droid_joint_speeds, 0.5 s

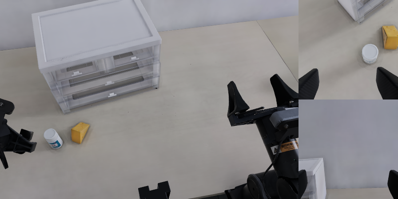R joints -4 1 -1 -1 -8 6, 182 -285 302, 98 6 21, 7 -99 -8, 98. L joints -7 52 -28 -4 34 29, 231 277 177, 58 -7 -81, -40 -89 -21, 68. Camera -109 -3 730, 56 -10 -82, -17 -98 0

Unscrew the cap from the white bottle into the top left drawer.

[0.00, 0.00, 0.00, 0.00, 0.00, 0.00, 0.00, -0.26, 0.97, -0.72, 0.15, 0.58, 0.32, 0.37]
